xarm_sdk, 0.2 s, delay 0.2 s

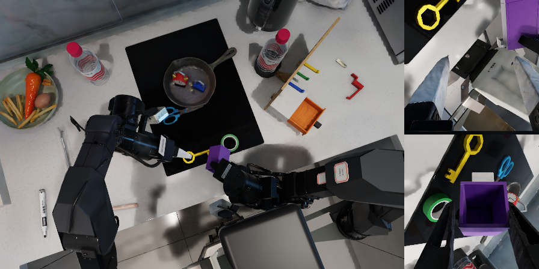R 251 -33 127, 56 34 -76, 58 49 65, 40. L 316 55 137, -40 -57 -72, -37 -61 70, 58. Camera 230 24 906, 15 -6 -99, -38 -93 0
right.set_servo_cartesian([251.2, -32.8, 126.8, 139.4, 4.7, 126.5])
right.set_gripper_position(336)
left.set_servo_cartesian([316.0, 54.7, 136.7, 135.8, 1.7, -32.9])
left.set_gripper_position(490)

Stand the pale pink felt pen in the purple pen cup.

right.set_servo_cartesian([238.0, -82.3, 144.5, 137.9, -0.2, 122.0])
right.set_gripper_position(0)
left.set_servo_cartesian([309.5, 84.3, 130.2, 139.8, -1.0, -40.2])
left.set_gripper_position(448)
